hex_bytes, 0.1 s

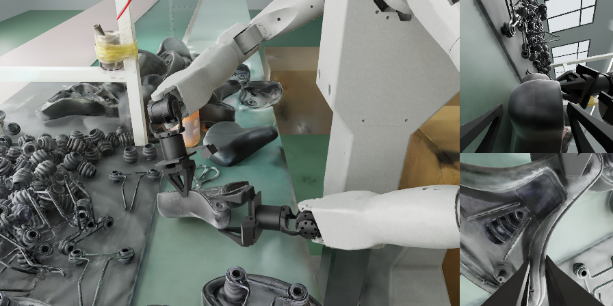R -112 567 809, 24 91 -35, -31 -27 -91, 18. L -20 584 742, -95 12 29, -5 -97 25, 84. Camera 682, 0 49 87, 100 0 0

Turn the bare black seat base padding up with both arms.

800800800800800800FFF8047FC7FC81A8067F9818
